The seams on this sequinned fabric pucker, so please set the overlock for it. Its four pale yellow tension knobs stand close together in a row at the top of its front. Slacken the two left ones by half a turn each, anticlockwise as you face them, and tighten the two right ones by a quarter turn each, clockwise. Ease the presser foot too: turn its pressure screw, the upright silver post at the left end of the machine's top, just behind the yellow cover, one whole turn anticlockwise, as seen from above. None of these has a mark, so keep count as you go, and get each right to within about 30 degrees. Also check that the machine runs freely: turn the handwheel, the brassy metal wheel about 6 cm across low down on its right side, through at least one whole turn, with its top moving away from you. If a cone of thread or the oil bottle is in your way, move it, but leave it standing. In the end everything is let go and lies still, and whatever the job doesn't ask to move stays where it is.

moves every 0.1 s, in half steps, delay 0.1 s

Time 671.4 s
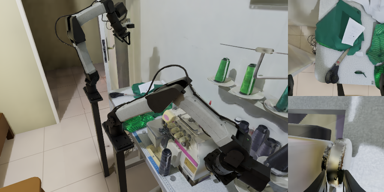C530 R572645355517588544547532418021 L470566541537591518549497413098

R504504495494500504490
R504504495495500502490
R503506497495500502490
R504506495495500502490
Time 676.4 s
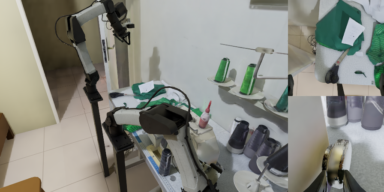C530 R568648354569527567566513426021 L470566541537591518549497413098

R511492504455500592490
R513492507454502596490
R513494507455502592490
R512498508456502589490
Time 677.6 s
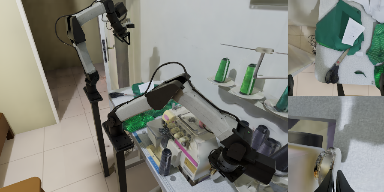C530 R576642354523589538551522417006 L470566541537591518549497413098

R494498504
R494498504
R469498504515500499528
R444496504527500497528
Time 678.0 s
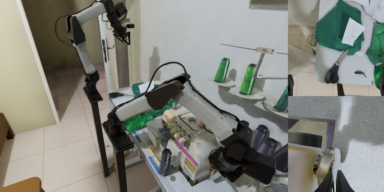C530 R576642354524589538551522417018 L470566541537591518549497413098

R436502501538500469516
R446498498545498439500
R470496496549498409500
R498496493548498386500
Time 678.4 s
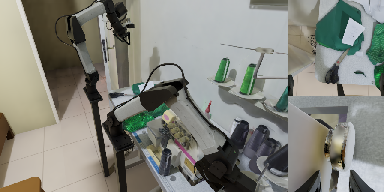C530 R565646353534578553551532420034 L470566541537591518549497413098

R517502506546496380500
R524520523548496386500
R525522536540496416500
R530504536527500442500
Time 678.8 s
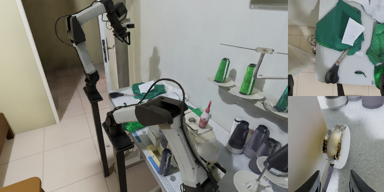C530 R565652352565534568566518427034 L470566541537591518549497413098

R526474524516504465500
R521468514510502478500
R511478512508502488500
R506484508508502494500
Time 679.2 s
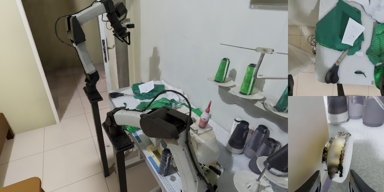C530 R567650353570523568568511427034 L470566541537591518549497413098

R503488510510502497500
R501490509509500499500
R500492511507500498500
R499496510506500500500
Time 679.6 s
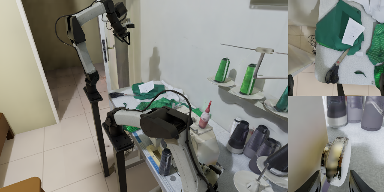C530 R568648354571520568567510427034 L470566541537591518549497413098

R500500506
R496502505
R497504503
R497504503
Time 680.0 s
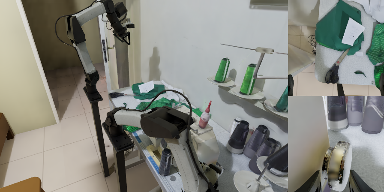C530 R568648354571519568567511427034 L470566541537591518549497413098

R497504501
R497504501
R497504501
R497504501
R497504501
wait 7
R498504499499500502473
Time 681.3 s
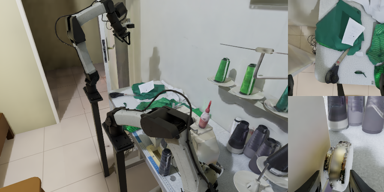C530 R568648354571518568567512427034 L470566541537591518549497413098

R498504499499500502473
R497502503501498504484
R497502503501498504484
R497502501501498504484
R503510499493498508490
R510518495486498510490
R512516496480498521490
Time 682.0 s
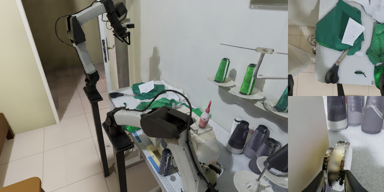C530 R568648354571518568567511426024 L470566541537591518549497413098

R517514495477498528490
R515512499475498540490
R515512501475498546490
R511514504475498553490
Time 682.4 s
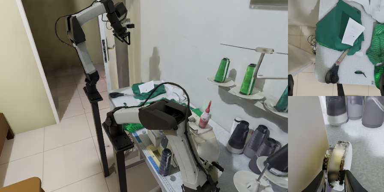C530 R568647354568530567566515426024 L470566541537591518549497413098

R507516509476498555490
R507518509476498557490
R507520509474498557490
R507522509474498557490
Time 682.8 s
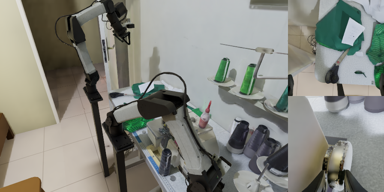C530 R569646355559550564563522425024 L470566541537591518549497413098

R507524509472500556490
R506526508472500556490
R504526508473500554490
R502528507473500552490
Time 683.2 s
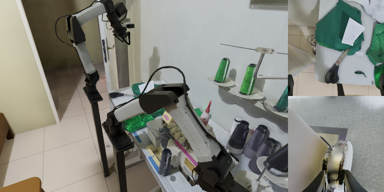C530 R570645355544568558557529423023 L470566541537591518549497413098

R502528507472498550490
R498528506474498544490
R495526502477498541490
R496526501483498530490
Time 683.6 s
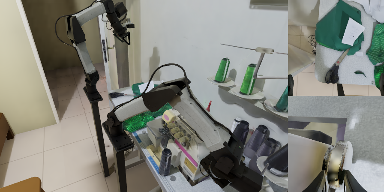C530 R571645355528582550551531420023 L470566541537591518549497413098

R496524501487498525490
R497516497489498513490
R499506496492500506490
R499506496494498504490
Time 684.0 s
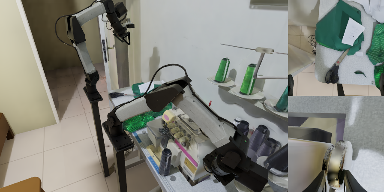C530 R572645356522586546549532418023 L470566541537591518549497413098

R499508496494498504490
R499508496494498504490
R499508496494498504490
R499508496494498504490
R499508496494498504490
R499508496
R498508495
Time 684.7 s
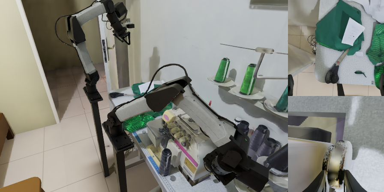C530 R572644356520587545549531418023 L470566541537591518549497413098

R498508495
R499508496
R499508496
R499508496
R499508496
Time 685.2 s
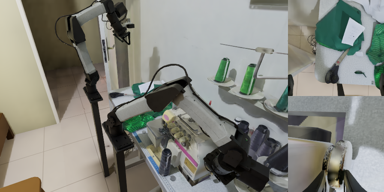C530 R572644356520587545548531418023 L470566541537591518549497413098

R499508496
R494500492500500494514
R491494488503500491513
R483492483518500462510
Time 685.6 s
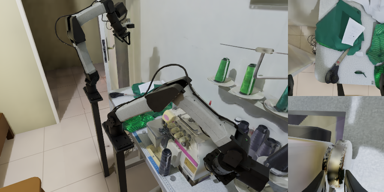C530 R571645356518588544549531418029 L470566541537591518549497413098

R488476481533502429500
R491474482551504397500
R507456487560504371500
R537450504556502363500
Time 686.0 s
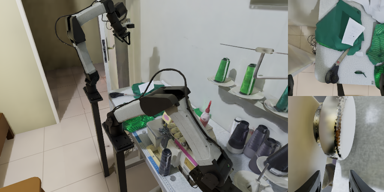C530 R561653351535576555553533422034 L470566541537591518549497413098

R552462514552502364500
R563460520538504392500
R563444520527508423500
R550426513520510450500
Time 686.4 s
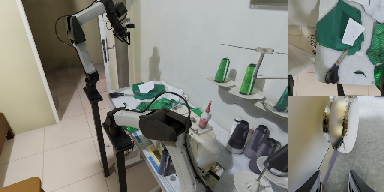C530 R563658352563537569567519428034 L470566541537591518549497413098

R539428509516508465500
R532436507513506475500
R526442505514506479500
R524446504514506484500
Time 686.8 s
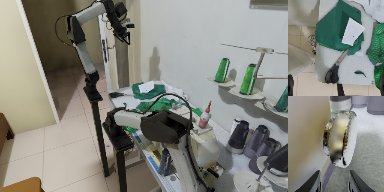C530 R565656353567529569569512428033 L470566541537591518549497413098

R524446504514508484500
R523450502513506486500
R517456500510506489500
R513462498507504492500
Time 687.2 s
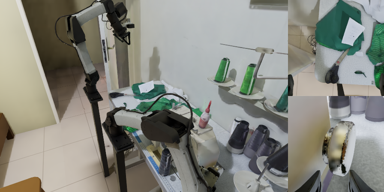C530 R567653354568524569568512428033 L470566541537591518549497413098

R510470497505504493500
R506478496
R504486495
R500494494
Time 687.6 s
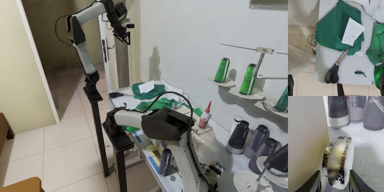C530 R568650355570520569568513428033 L470566541537591518549497413098

R498500493
R498504493
R498504493
R498504493
R498504493
R500504494
R499504496
R501502496
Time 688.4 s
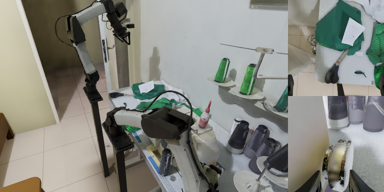C530 R568649355570519569568513428033 L470566541537591518549497413098

R501502496
hold
R501502498498500499474
R501502498498500499474
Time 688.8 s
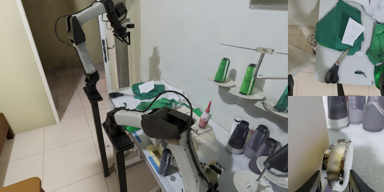C530 R569649355570519569568512427029 L470566541537591518549497413098

R498502499499500502484
R500502500499500502484
R499502502499500502484
R503506499492498504490
R508510496487498506490
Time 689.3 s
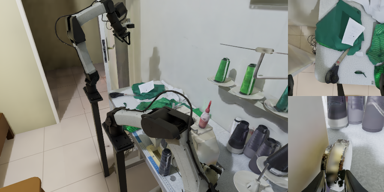C530 R569649354570520568568511427024 L470566541537591518549497413098

R510508497482498515490
R512508496479500524490
R511506498478500533490
R511506500478500539490
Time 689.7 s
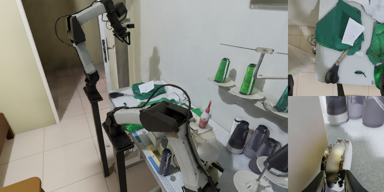C530 R569648354568531567566515426024 L470566541537591518549497413098

R508508503480500544490
R504508506481500548490
R506510508480500550490
R506512508480500550490
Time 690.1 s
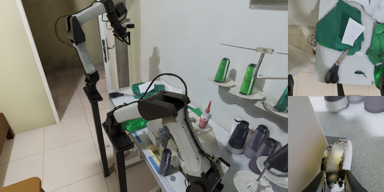C530 R569648355560548564563520425024 L470566541537591518549497413098

R506514508480500552490
R506516508480500552490
R506518508478500552490
R504520508478500550490
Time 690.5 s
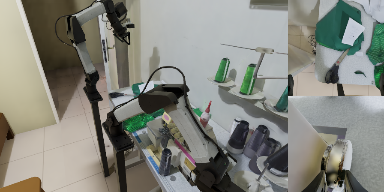C530 R570647355547567558558526423024 L470566541537591518549497413098

R502520507479500548490
R500520506480500546490
R499520504482500540490
R497518503485498537490
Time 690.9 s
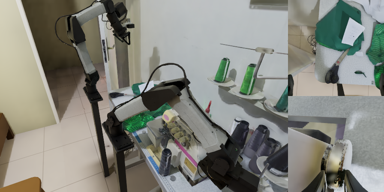C530 R571646355531581550552529420024 L470566541537591518549497413098

R497516501490498528490
R497516501492498523490
R499506497496498511490
R499498496497498503490
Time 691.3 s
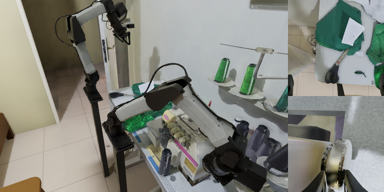C530 R571646356520588544548530418024 L470566541537591518549497413098

R499498496
hold
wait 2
R498492495501498496514
R495486490503498491511
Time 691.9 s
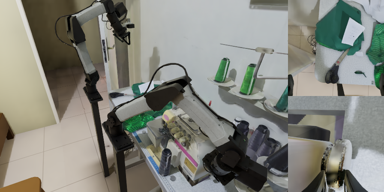C530 R571646356520588544548530418024 L470566541537591518549497413098

R486484485517498464509
R478484478531498435500
R476496477546500404500
R488506481552498381500
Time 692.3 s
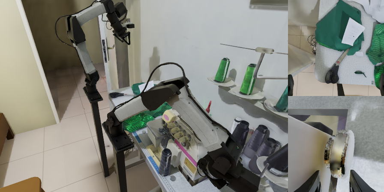C530 R567645353532580551551531420035 L470566541537591518549497413098

R513514498550496375500
R526526517547496377500
R534526535536496409500
R541506535524500436500
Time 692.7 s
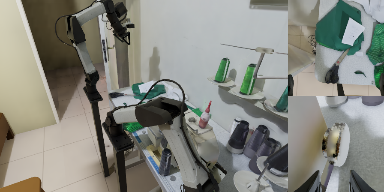C530 R564650350563541566564520426035 L470566541537591518549497413098

R533482520512504460500
R528478512507504473500
R516490508506502483500
R509494505505502487500
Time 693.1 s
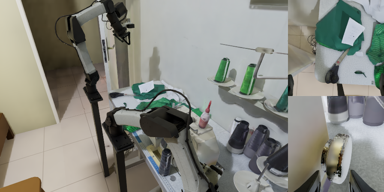C530 R568650353569525568568513427035 L470566541537591518549497413098

R506498506505502491500
R504500508506502494500
R501504509506502496500
R499508508
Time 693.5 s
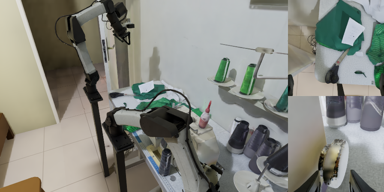C530 R569648353570522568567510427035 L470566541537591518549497413098

R497510508
R498510506
R497510503
R497510503
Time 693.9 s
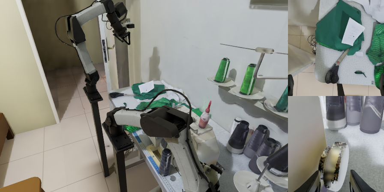C530 R569648353571520568567510427035 L470566541537591518549497413098

R497508503
R497504501
hold
hold
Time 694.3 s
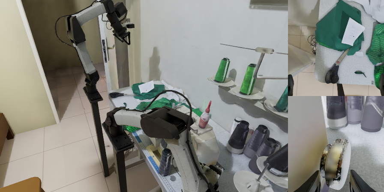C530 R568649354571520568567511427035 L470566541537591518549497413098

hold
R500500500501500503473
R500500500499500502473
R503498499498500499484
R503500497498500499484
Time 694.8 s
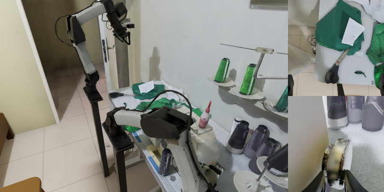C530 R568649354571520568567512427024 L470566541537591518549497413098

R503500497498500499484
R508504496491498501490
R510508495486498504490
R514506496482498515490
R517506495477498524490
R515504499474498538490
R515504501473498546490
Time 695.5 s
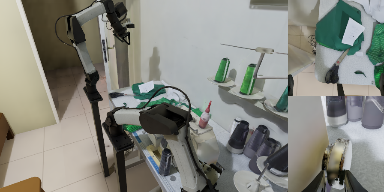C530 R568649354570525567566514426024 L470566541537591518549497413098

R513504505473498552490
R510506508476498557490
R509508510476498557490
R509510510474498557490
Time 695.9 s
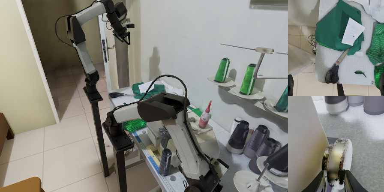C530 R569647354562545564563520425024 L470566541537591518549497413098

R511514510474498557490
R511516510472498556490
R509518510472498556490
R505520510473500554490
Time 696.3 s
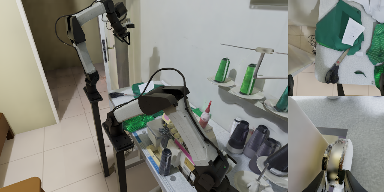C530 R569646355548564560559527424024 L470566541537591518549497413098

R505520510473500552490
R503522510473500548490
R499520508476498545490
R497520508478498539490
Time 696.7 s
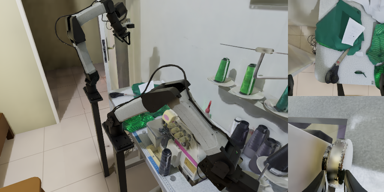C530 R570645355532579552552531421023 L470566541537591518549497413098

R499518504481498531490
R501518503485498524490
R502510501489498513490
R503500499492498504490
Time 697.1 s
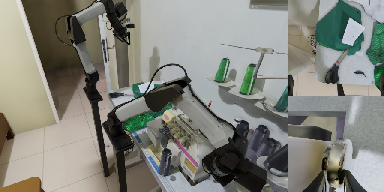C530 R571645355521587546548532418023 L470566541537591518549497413098

R501502498
hold
hold
hold
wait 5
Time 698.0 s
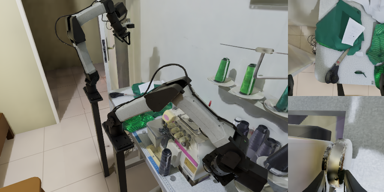C530 R571645355521587545548531418023 L470566541537591518549497413098

hold
hold
hold
hold
